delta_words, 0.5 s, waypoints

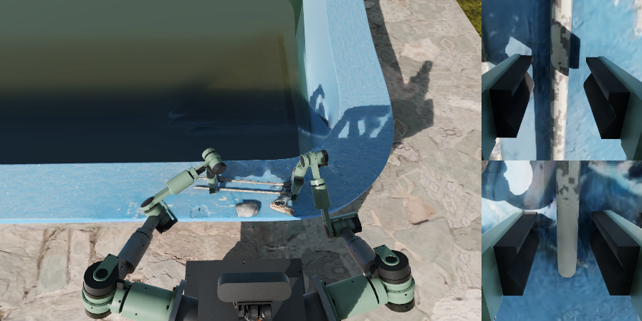R 277 1374 600, 0 100 -1, 7 1 100, 34. L -115 1364 629, 1 100 0, -7 0 -100, 34. Camera 1388, 1 87 50, 100 -1 0

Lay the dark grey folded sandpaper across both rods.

R left 9 up 50 near 1 tipaway 1 cw 2 open 1 L left 2 up 45 tipleft 1 open 1
